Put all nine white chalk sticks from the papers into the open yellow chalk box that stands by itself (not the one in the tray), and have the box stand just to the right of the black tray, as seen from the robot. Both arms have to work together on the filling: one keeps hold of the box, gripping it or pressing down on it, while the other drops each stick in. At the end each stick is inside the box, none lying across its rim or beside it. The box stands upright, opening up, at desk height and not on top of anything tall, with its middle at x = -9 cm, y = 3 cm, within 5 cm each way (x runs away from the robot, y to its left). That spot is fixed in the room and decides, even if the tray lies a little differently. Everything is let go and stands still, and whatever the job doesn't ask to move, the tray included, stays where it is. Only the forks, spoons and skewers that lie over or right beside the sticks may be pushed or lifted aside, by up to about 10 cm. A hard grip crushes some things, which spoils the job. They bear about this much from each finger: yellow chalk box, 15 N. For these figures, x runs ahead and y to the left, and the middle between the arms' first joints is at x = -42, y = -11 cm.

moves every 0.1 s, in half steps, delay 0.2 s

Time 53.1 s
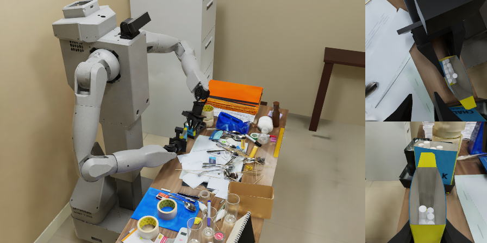C534 R503819667532529590594500467026e393782564 L516801662474592470431504572024e503736782

L543516466501540491500
L541516466503542490500
L541516466503542490500
L541514466501540491500e528520437
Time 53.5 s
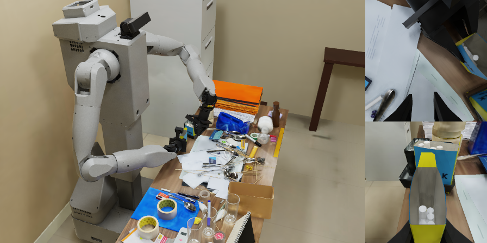C534 R503819667532529590594500467026e393782564 L523804657471593478451506587024e509738773

L541514466502540493500e526518437
L536520470504540492500
L537520468504542492500
L541516466502542493500
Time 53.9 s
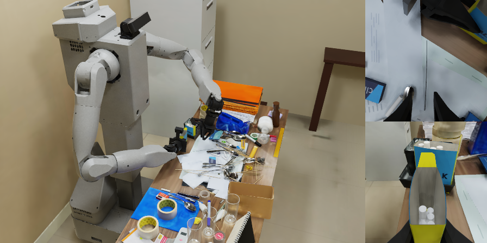C534 R503819667532529590594500467026e393782564 L531807652471595488479505598024e515741761

L543514466501540491500
L542516468503540490500
L538518469504542492500
L536518470502538493500e529482445
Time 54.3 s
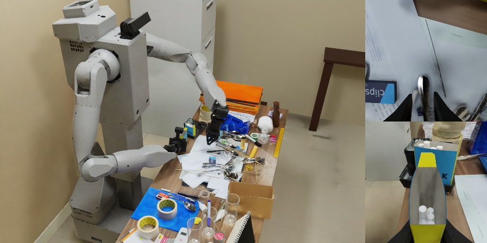C534 R503819667532529590594500467026e393782564 L539811647474597500511503599024e521741749

L531516474502532493500e528476454
L527506480502522493500
L521506486501512496500
L508514493
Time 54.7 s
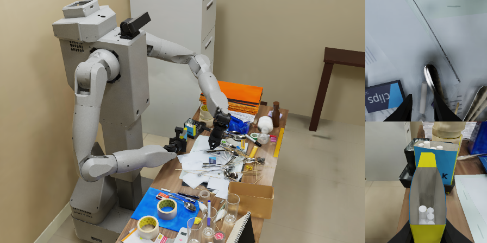C534 R503819667532529590594500467026e393782564 L543816643478597507532501595024e525739741

L504520499e507492491
L500522500500502500500e506490494
L503518501
L509510495499504498500
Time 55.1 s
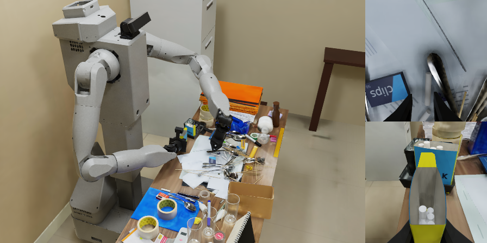C534 R503819667532529590594500467026e393782564 L544819642479597509536500593024e526739737

L507512495
L501510496
L497506499
hold
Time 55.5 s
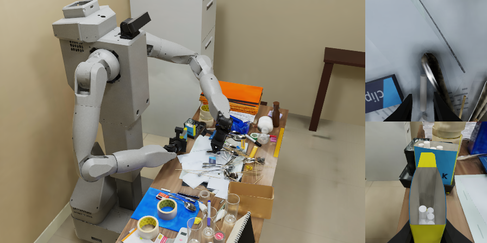C534 R503819667532529590594500467026e393782564 L546820641480598508537500593024e526738737

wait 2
L500512500500502500495
L502518499500500500495
L502520499
L497518499
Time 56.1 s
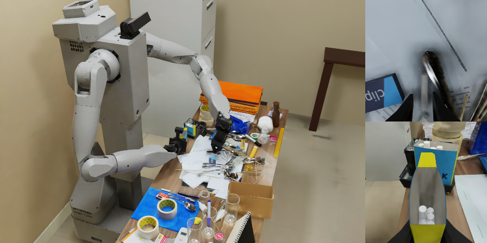C534 R503819667532529590594500467026e393782564 L547821641480598508537500593019e526739736

L499518498
L500518500
L500516500
L498512501
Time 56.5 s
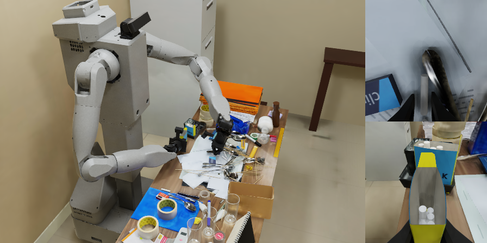C534 R503819667532529590594500467026e393782564 L548824641480598508537500593019e526740735

L496506501
L496504501
L498502501
hold
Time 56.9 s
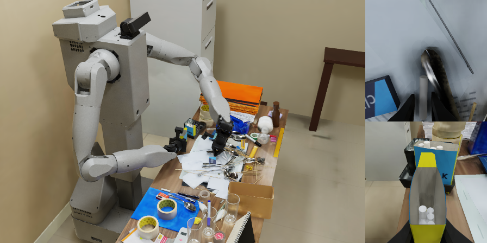C534 R503819667532529590594500467026e393782564 L548825641480598508537500593019e525741735

L498502501500502500495
L498502501500502500495
L498502501500500500495
L500500500500500500495
L500500500500500500495
L500500500500500500495
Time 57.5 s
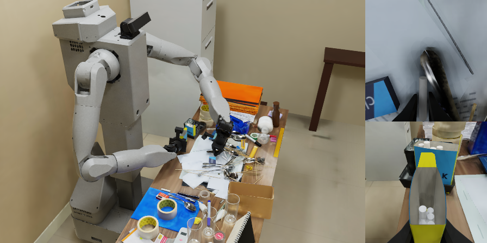C534 R503819667532529590594500467026e393782564 L548826641480598508537500593009e525741735

L500500500500500500495
L500500500500500500495
L500500500500500500495
L501500496500500500508
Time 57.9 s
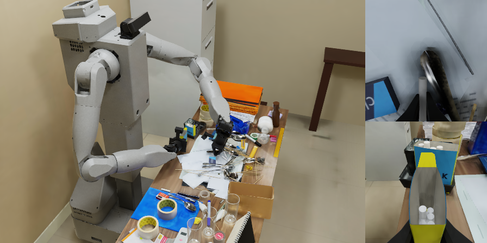C534 R503819667532529590594500467026e393782564 L548826641480598508537500593008e525741735

L499498492
L499496490
L499496492
L499462498500496500500
L498430501500494500500
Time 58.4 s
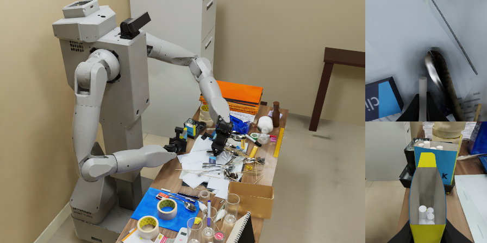C534 R503819667532529590594500467026e393782564 L547826640480598508538500593008e526741735

L491424503497480503500
L498436513495466504500
L492456524498460505500
L483468529498460507500
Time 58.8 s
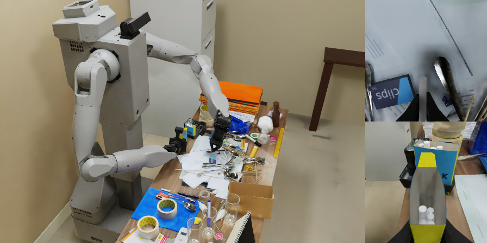C534 R503819667532529590594500467026e393782564 L544813638478597503526503597008e526737739

L473472525498462507500
L472470523496462508500
L476468521496462508500
L476470523496460508500
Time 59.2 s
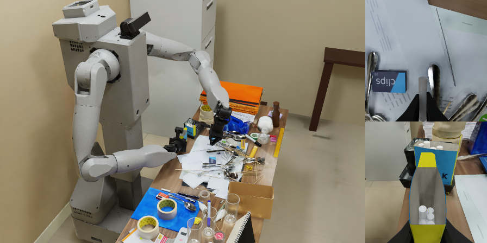C534 R503819667532529590594500467026e393782564 L540808643474596495499504600008e524736748

L476480528498460507500
L470484528497460510500
L467492531497460510500
L465494532496462508500
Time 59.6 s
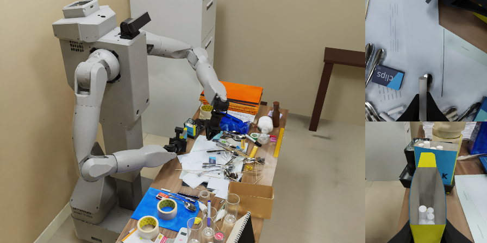C534 R503819667532529590594500467026e393782564 L536803646472595486474506596008e521735757

L463500534498462507500
L463502532499460509500
L463502532499460509500
L462502535497462510500
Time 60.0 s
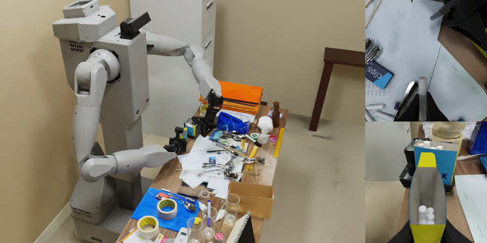C534 R503819667532529590594500467026e393782564 L530801651473593476448507585008e515735768

L460502536497462510500
L462504537499460509500
L462504535499460509500
L459502534499462509500
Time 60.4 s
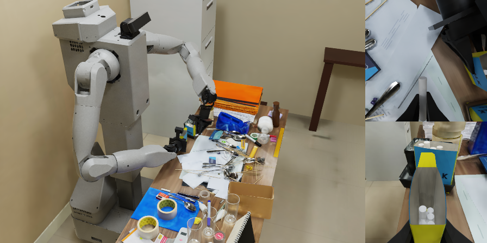C534 R503819667532529590594500467026e393782564 L523801656476591466426506567008e508734778

L452504538499462509500
L446506540497462510500
L461508529498478507500
L462510524502492506500
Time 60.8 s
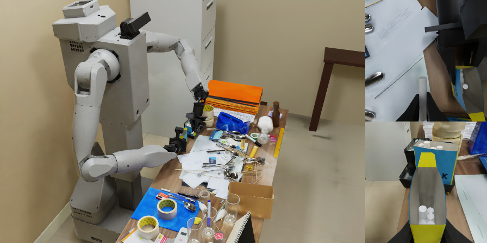C534 R503819667532529590594500467026e393782564 L516801661483589458410504544008e500733787

L474504516502496499500
L468500511500496500500
L468502511
L478504514501496502500
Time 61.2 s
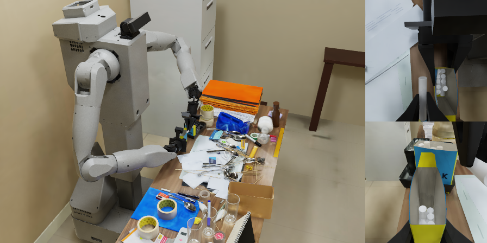C534 R503819667532529590594500467026e393782564 L509802665485589456407502537008e494732793

L484502510
L482502509
L486502507501498502500
L486502507
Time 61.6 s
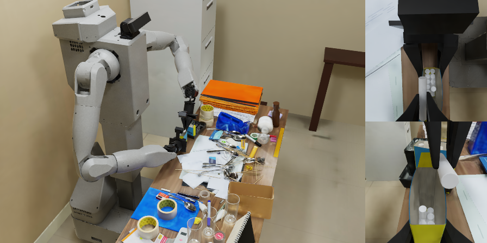C534 R503819667532529590594500467026e393782564 L505803667485589456406502535008e492731795

L485502505501496502500
L489500504
L492500503
hold
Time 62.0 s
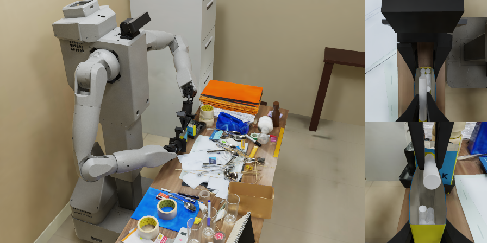C534 R503819667532529590594500467026e393782564 L503803668486589456406501533008e491730796

hold
hold
L501500502500500500514
L501500502500500500510
L500500500500500500505
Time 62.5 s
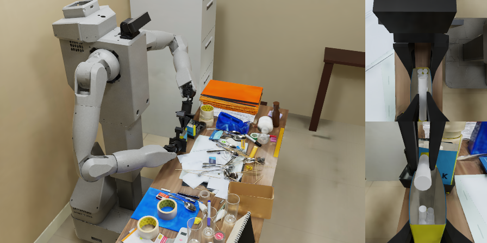C534 R503819667532529590594500467026e393782564 L502803668485589456406501533010e490730796

hold
hold
hold
L528490490500488500500
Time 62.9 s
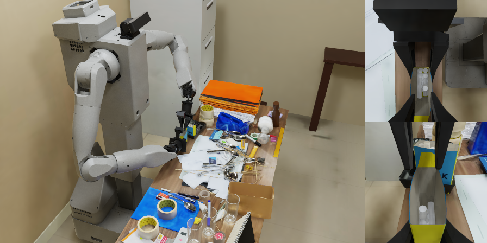C534 R503819667532529590594500467026e393782564 L502803668485589456406501533017e490730796

L555482480500476500500
L556484480502478499500
L551496471502480499500
L553504464503476501500
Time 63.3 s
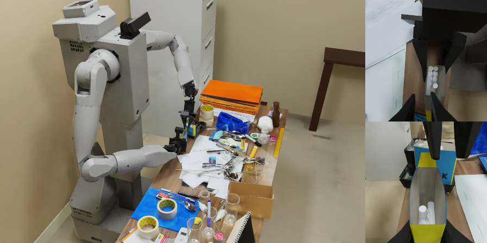C534 R503819667532529590594500467026e393782564 L511801667492589455402501521017e491732794

L560510455501472502500
L559516451500472500500
L543518459503476501500
L538520459503478503500e538514457
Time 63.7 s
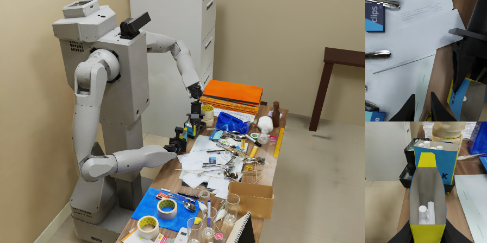C534 R503819667532529590594500467026e393782564 L521801661499590456400501505017e494737789

L550516455501476504500
L569502454501474497500
L586500450502470493500e563482445
L580502446501470496500e558492441
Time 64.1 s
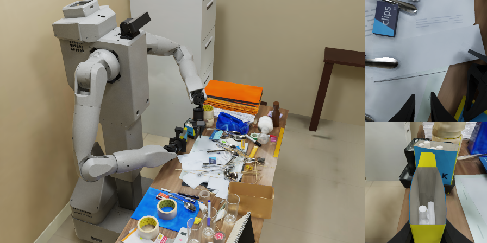C534 R503819667532529590594500467026e393782564 L528807653503591458401498487017e501741780

L564502447499476498500
L558504449499478498500
L552516456503476501500
L545520460503476503500e528510448
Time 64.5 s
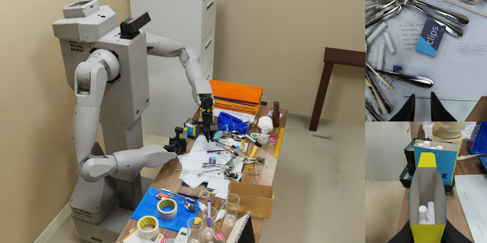C534 R503819667532529590594500467026e393782564 L541808646513591460405500470017e509741772

L550512455502478499500
L556504450499476498500
L553506453500476500500
L533518463501482502500e527498450
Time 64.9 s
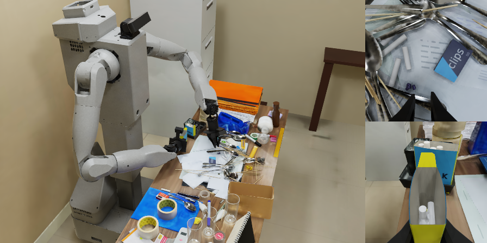C534 R503819667532529590594500467026e393782564 L551812639519592465411501454017e513744762

L521522471501486502500e531482461
L525512476501488502500
L538488482499492496500
L524494489e525472487
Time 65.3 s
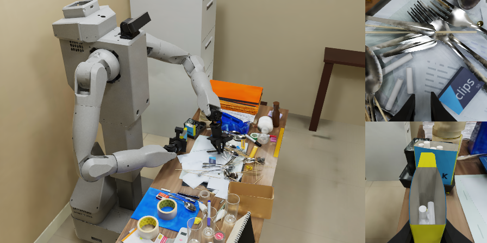C534 R503819667532529590594500467026e393782564 L556817632520593469419498442017e516746753

L507510495e527466492
L506514500
L518502498
L511506496499498498500e518476491
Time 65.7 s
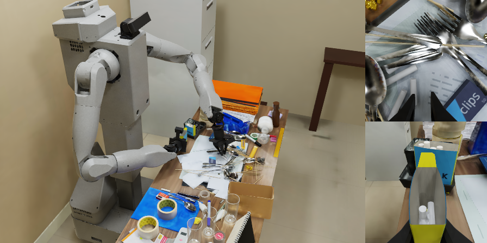C534 R503819667532529590594500467026e393782564 L559818631522593469419500441017e520742750

L505512496e520472491
L511502496
L514492493
L506494494
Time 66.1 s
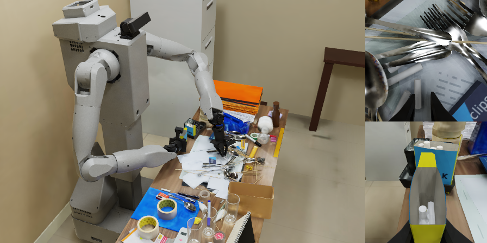C534 R503819667532529590594500467026e393782564 L559821632523593470420500440017e522739750

L502496495
L502496495
L503496497
L501498497
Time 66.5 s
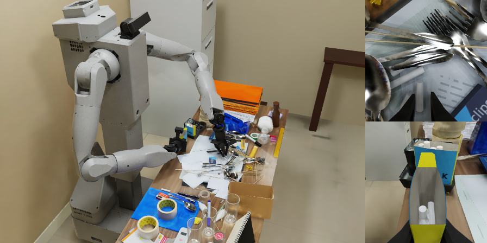C534 R503819667532529590594500467026e393782564 L560821632523593470420500440017e522739749

hold
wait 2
L502508499
L504514499
L504518499
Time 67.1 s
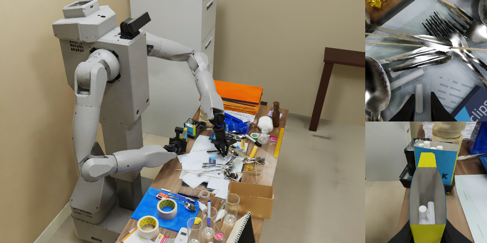C534 R503819667532529590594500467026e393782564 L561821631523592469420500440017e522739749

L499518498
L500518500e506496494
L496522501e504496494
L498516501
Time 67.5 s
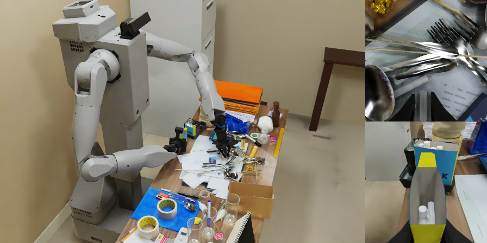C534 R503819667532529590594500467026e393782564 L562823631524592469420500440017e523739748

hold
hold
hold
hold
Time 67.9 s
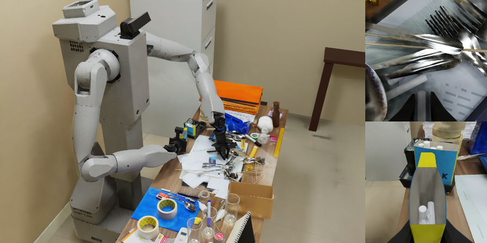C534 R503819667532529590594500467026e393782564 L562826631523592470420501440017e523739747

hold
L498500501500500500495
L498500501500500500495
L500500500500500500495
L501500502500498500495
L501500502500498500495
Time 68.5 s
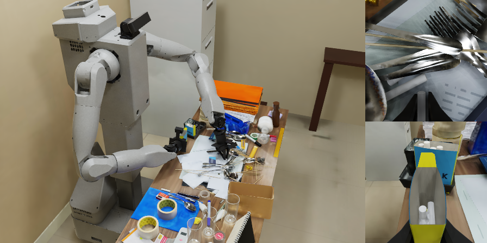C534 R503819667532529590594500467026e393782564 L562826631523592469420500440012e523739747

L500500500500500500495
L498502501500500500495
L498502501500500500495
L497466503500502500508
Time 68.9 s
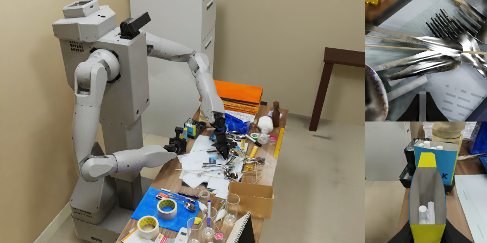C534 R503819667532529590594500467026e393782564 L562825631524592469420501440008e523739747

L494430502
L481414507497516499500
L484420521497526497500
L473432537499532496500
L460440544499534498500
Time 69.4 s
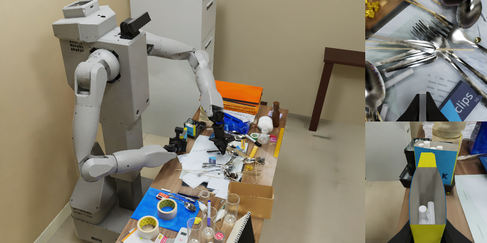C534 R503819667532529590594500467026e393782564 L557811630520591464414499449008e524733752

L450454545497534499500
L449468546497534497500
L475482530499518496500
L470492530499518498500
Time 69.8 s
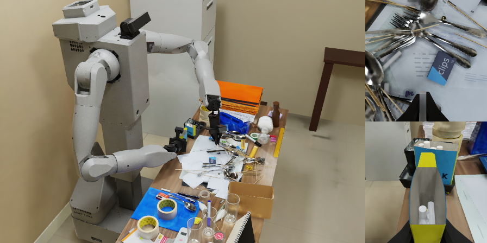C534 R503819667532529590594500467026e393782564 L546803638511591459404499472008e523725762

L455498535497524499500
L448496533497526499500e474498541
L452496538498524501500e469504545
L451506547499526498500
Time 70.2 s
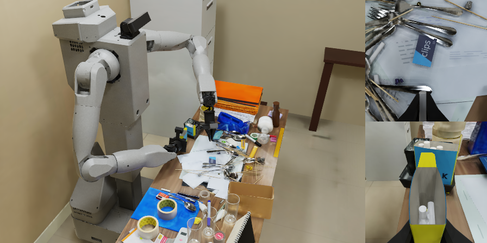C534 R503819667532529590594500467026e393782564 L537801643503590456401498488008e520721770

L444510546501524502500
L446500539498524501500e468502541
L451494537497528497500e462506543
L453498536495526498500
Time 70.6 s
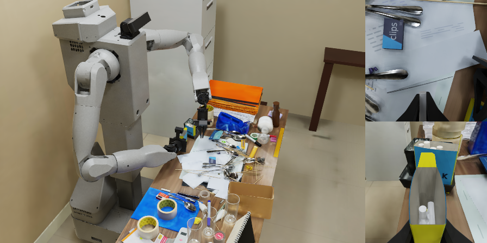C534 R503819667532529590594500467026e393782564 L528803651497590457400498504008e516720777

L434514547499524504500
L438510546501524502500e461506539
L446500539499524498500e458512538
L445504530497516499500e459516534
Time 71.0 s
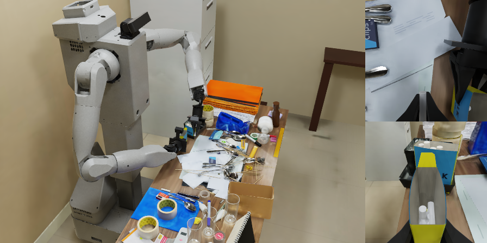C534 R503819667532529590594500467026e393782564 L518802657489589455402499522008e510720784

L443516531501506504500
L453514523
L471506515
L480502509499502498500e479512514
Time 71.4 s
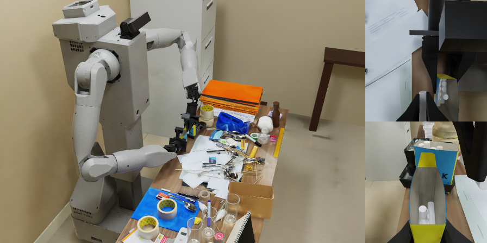C534 R503819667532529590594500467026e393782564 L507804663485589456405500531008e504722790

L482504509e479516512
L477510513
L473512514
L480506509
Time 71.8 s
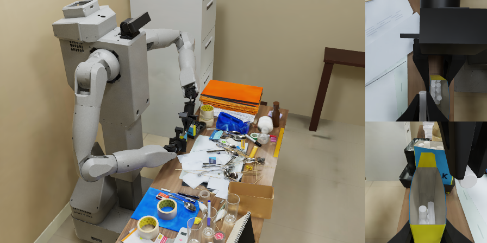C534 R503819667532529590594500467026e393782564 L505803663486588455405502532008e501723791

L486504507
L492504507
L498502505
L499502504
